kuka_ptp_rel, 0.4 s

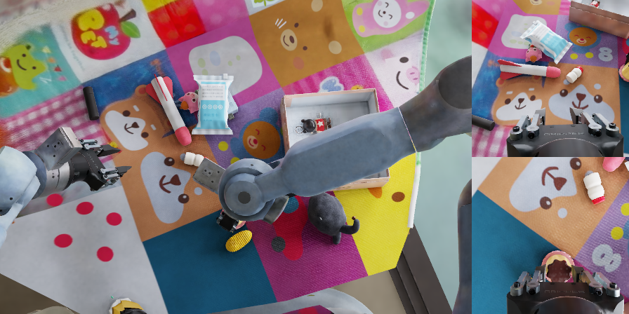R joints 25 70 -81 109 142 -36 60, 332 30 29, 7 7 -100, 70 -71 0, 39. L joints -44 -20 93 -104 -55 26 35, 466 213 127, 23 -48 -85, -93 -36 -4, 39. Camera 123 76 1198, 27 -7 -96, -24 -97 0

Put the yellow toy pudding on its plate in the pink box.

R: PTP_REL {A1 23.83, A2 -3.97, A3 -12.84, A4 5.03, A5 -1.47, A6 -5.55, A7 -21.60}
R: GRIP(0.0)
L: GRIP(38.1)
